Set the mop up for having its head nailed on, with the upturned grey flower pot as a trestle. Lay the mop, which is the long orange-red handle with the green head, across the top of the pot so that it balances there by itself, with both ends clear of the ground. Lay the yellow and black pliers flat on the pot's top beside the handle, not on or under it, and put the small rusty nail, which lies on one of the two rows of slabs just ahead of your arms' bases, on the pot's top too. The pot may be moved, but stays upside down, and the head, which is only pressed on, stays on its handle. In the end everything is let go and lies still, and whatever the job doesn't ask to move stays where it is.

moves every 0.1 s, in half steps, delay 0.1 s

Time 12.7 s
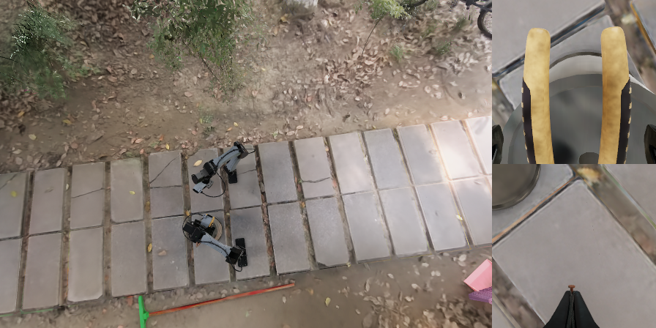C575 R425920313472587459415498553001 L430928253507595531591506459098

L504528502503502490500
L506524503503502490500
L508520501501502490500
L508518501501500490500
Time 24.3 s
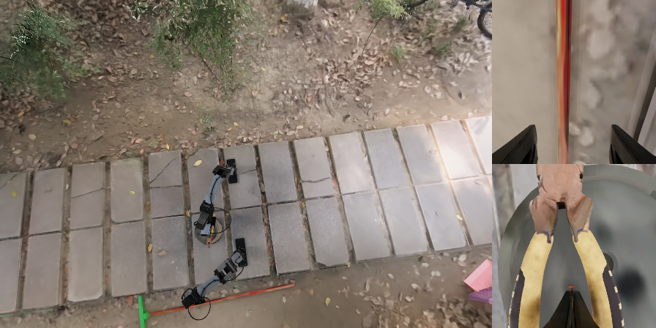C575 R437930246498587451400501505001 L422964130497595469481530593051

R507520509506500501514 L436552432519516526500
R507520511508500501510 L443542441515516526500
R508512513508500501507 L449526459511514522500
R506500513506500501500 L455516470508512519500
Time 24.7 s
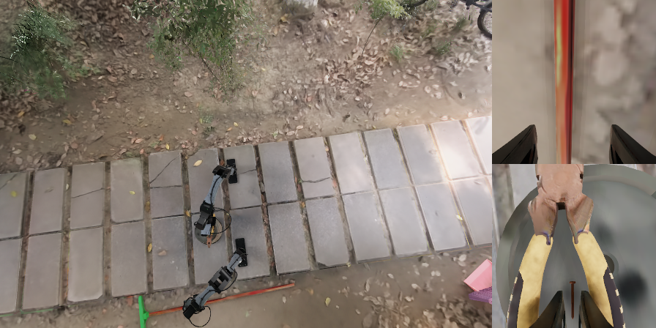C575 R437931246498587452400501504011 L418974120491597478481520596051

R506476521 L460502481504510517500
R502452531 L465496488502510514500
R502428547 L469492490500508514500
R501410559 L471492490501508512500
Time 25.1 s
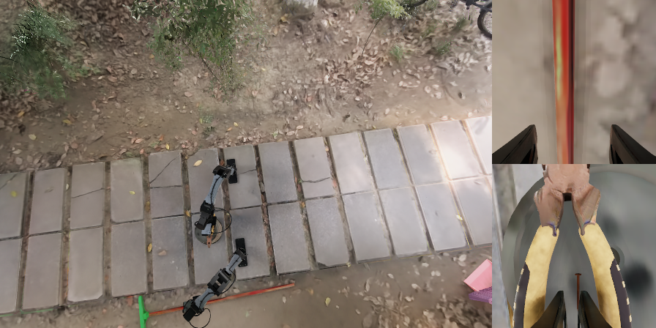C575 R438928248499589453400501504011 L417976119488597480483518597051

R502418567 L473492491501506512500
R504426565 L473492491501506512500
R502448549 L477494491499504510500
R502466532 L485496494499504506500
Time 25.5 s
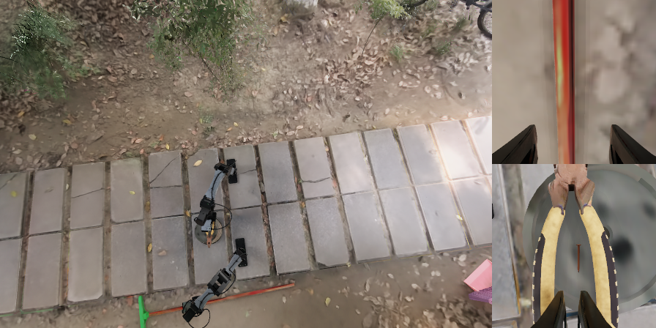C575 R439920255498588453400500504011 L414975118484597481484517597051

R502476520 L492498499
R500478516
R498476514
R498476514
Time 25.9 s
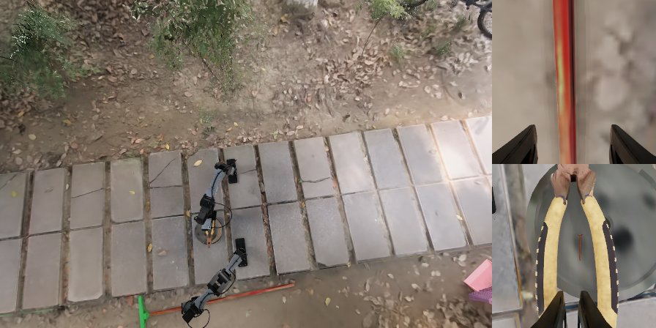C575 R439920256499589455400500504011 L413975118483597481485517597051

R499478512
R501482508
R501488504
R502496500
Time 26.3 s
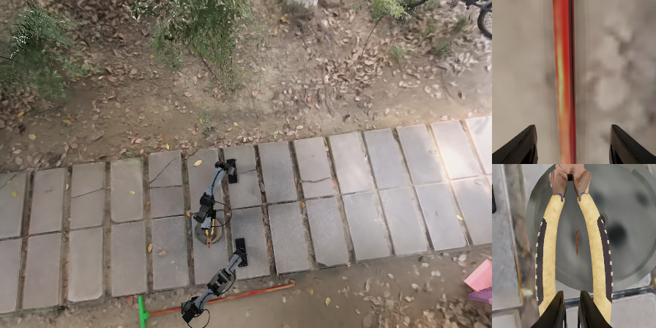C575 R439916258498588453400500504011 L413975118483597481485517597051

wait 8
R495502509500504500500 L502508496
R489500521500508500500 L503516494
R478498548500518500500 L506534487
R471496569500526500500 L508554483
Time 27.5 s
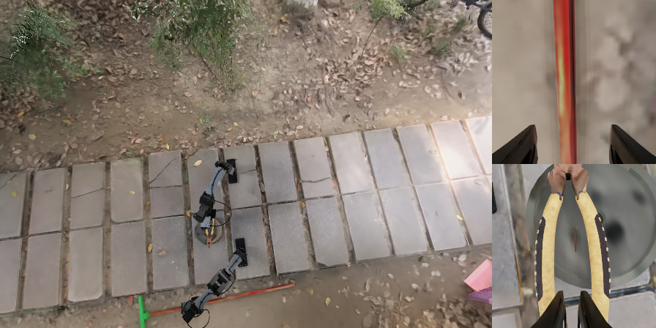C575 R438917260498589454400500506011 L413975117482596480485517597051

R460492598498538500508 L513572477
R450488615496548501508 L515582478
R437490637498558504511 L512582481
R429490651498564504506 L506576483
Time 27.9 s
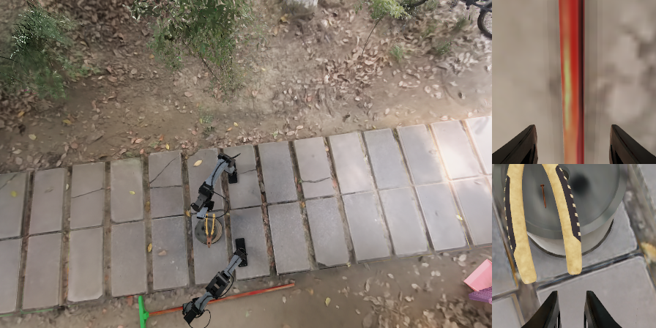C575 R431914278488588453404501527022 L414985113483597480484517597051

R426492658500568504509 L502568486500500502494
R428496662500568502506 L497560490500500502494
R438502664502566498509 L497552492
R447506667504564497506 L499548494
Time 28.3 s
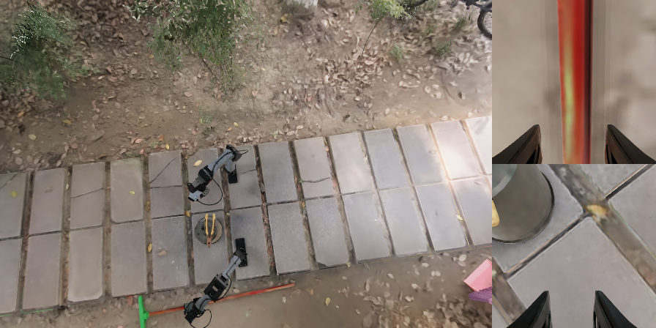C575 R417909305468585457420500560033 L413994111483596480484518597045

R463510667505562495508 L499542494
R478510665505560495505 L499536494
R496512665503558494508 L499526494
R508514664503556494505 L497518492
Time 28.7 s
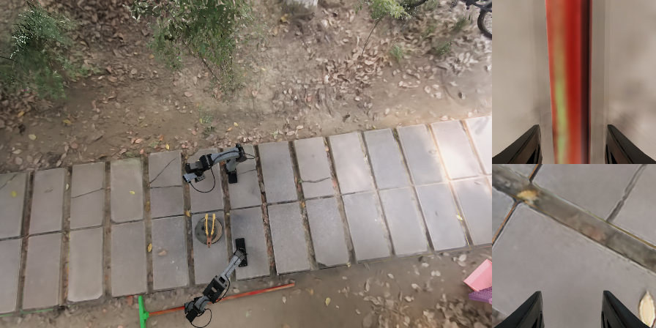C575 R409908334453584473449500586043 L413999111484597481485517597045

R522516664501554492507 L499512494
R531518661501550492500 L499510494
R533518657499548490507 L502510496
R534518653499546492505 L502510498
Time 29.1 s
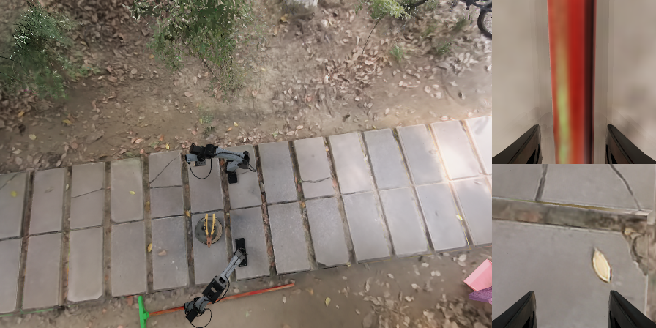C575 R412907365446584493485499599051 L412999111483596480484518597045

R527516638497542492506 L502510498
R520512629497538496500 L502510498
R511504608498530498500 L502510498
R507500592500524500500 L502510500
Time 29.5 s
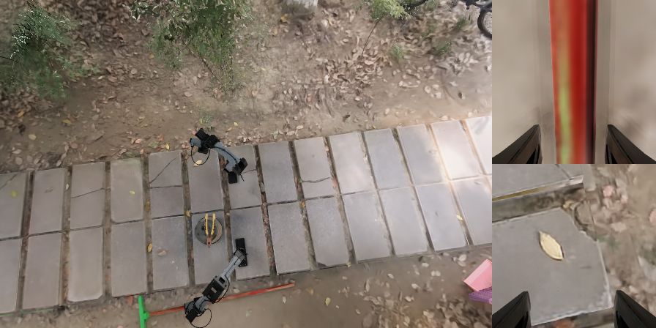C575 R418909389450586507514500599057 L412999110483596480484518597045

R500498566500516502500 L502510502
R498498550500512502500 L504510502
R492500529 L504510502
R490500515 L503510504
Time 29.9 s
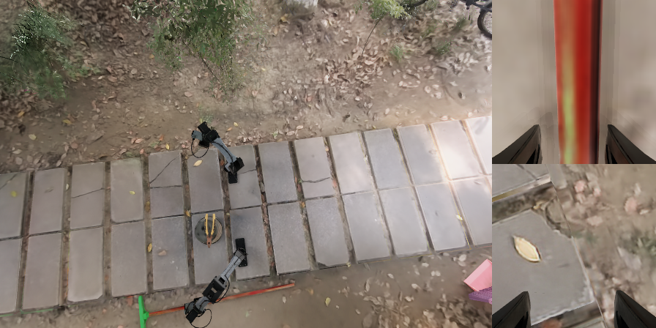C575 R419909398451586511523500597057 L412999110482596480484518597045

R491500507 L503508504
R491500505 L503508504
R491500505 L503508504
R493502505 L503508504
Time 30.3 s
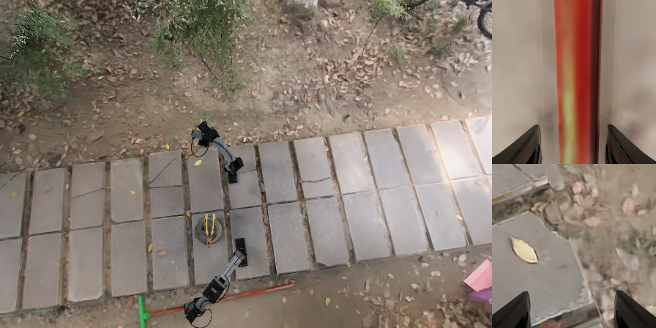C575 R419909399451586512523500597057 L412999110482596480484517597045

R496502503 L503508504
L503508504
L503508504
L503508504
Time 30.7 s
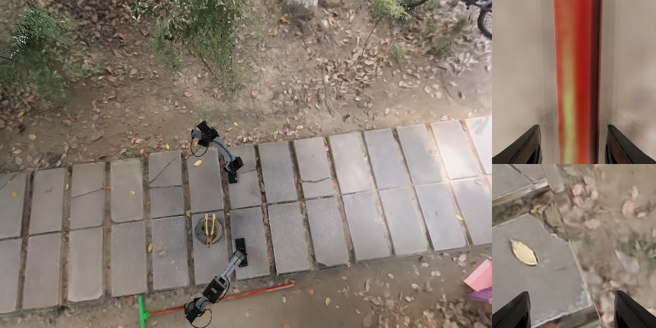C575 R418909399450586511523500597057 L412999110482596480484517597045

L503508504
L503508504
L503508504
L503508504502500498460
L503508504502500498460
L504504502500500498475
L506504501500500496477
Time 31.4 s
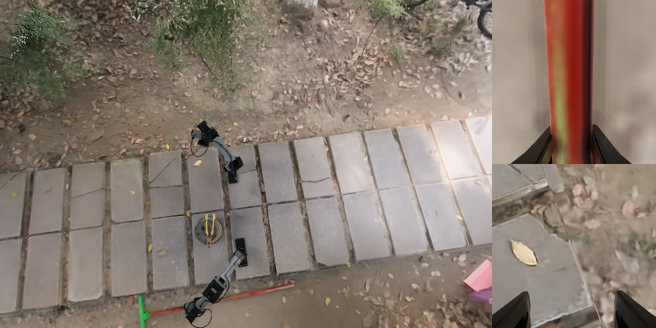C575 R418909399450586511523500597057 L412999110481596481484516597024

L506504501500500498477
L504504500500500498477
L504498500
L506492501
L506476501
L506460503
L506432503
L506406503
L504372502
L504340502
L502312500
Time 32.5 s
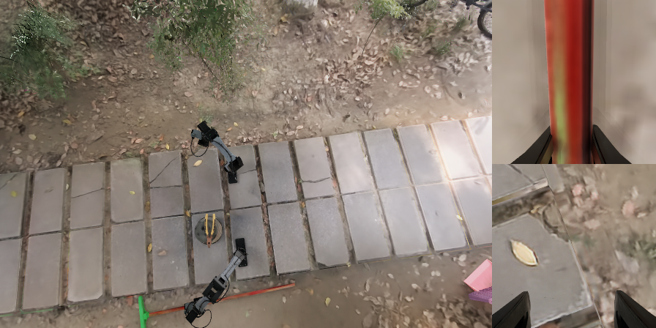C575 R418909399450586511523500597057 L413996112484598485484512598024

L497294496492500503490
L489286491487500506490
L487284492485500510490
L490298497485500510490
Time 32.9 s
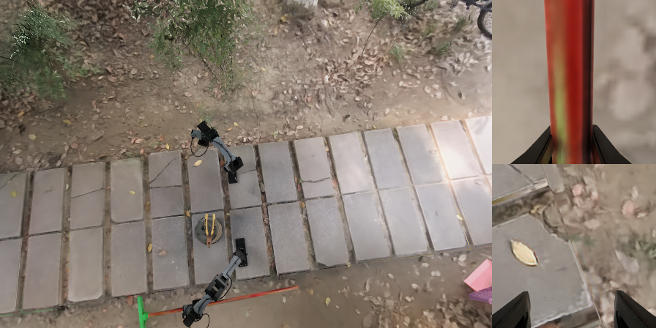C575 R418909399450586511523500597057 L414979112487598487485511598024

L494314503487500508490
L497342508489500509490
L499362508489500509490
L501382508489500509490
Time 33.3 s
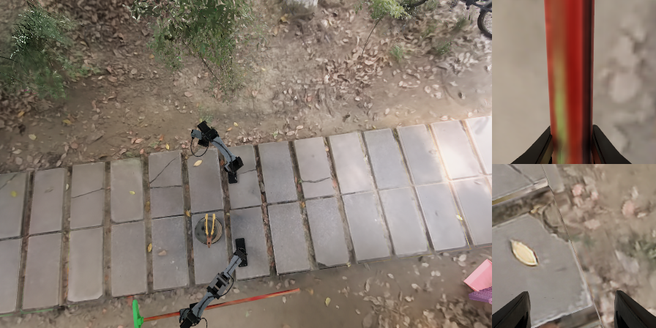C575 R418909399450586511523500597057 L413967111487598487485511598024

L497390506487500510490
L492394501484500512490
L488394497482500514490
L487394494482500514490
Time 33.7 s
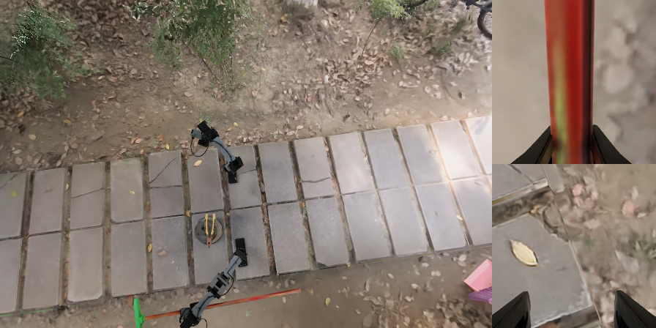C575 R418909399450586511523500597057 L415967113489599489485509598024

L487394494480500514490
L489398493480500514490
L491412493484500514490
L490436497489500511490
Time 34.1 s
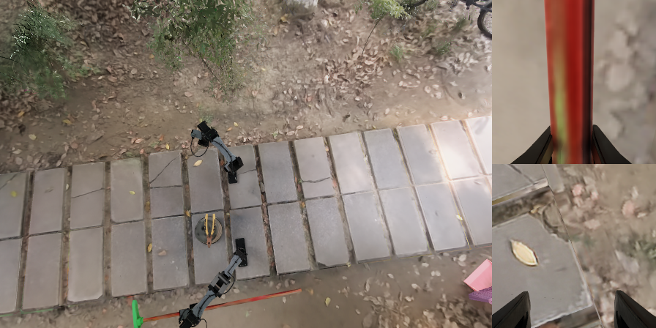C575 R418909399450586511523500597057 L414958112486598484484514598024

L492466499493500507490
L498494504
L500508504
L500512504
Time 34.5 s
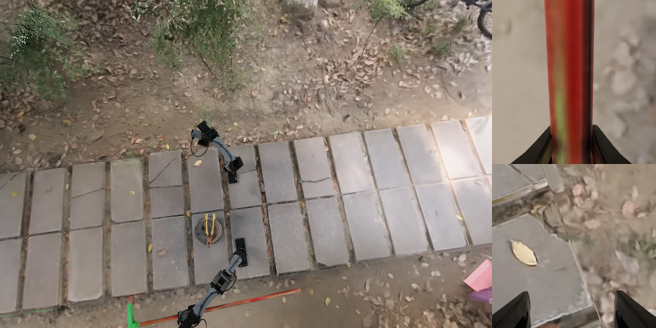C575 R418909399450586511523500597057 L413952111483596480484517597024

L502512502
L502512502
L500510502
L498504500
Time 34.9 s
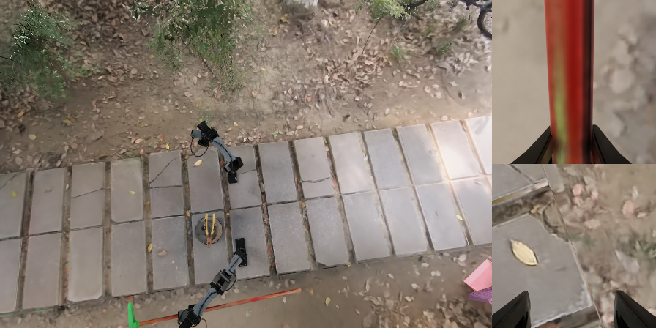C575 R418909399450586511523500597057 L414953112484597481484516597024

L496502498
L496500498
hold
hold
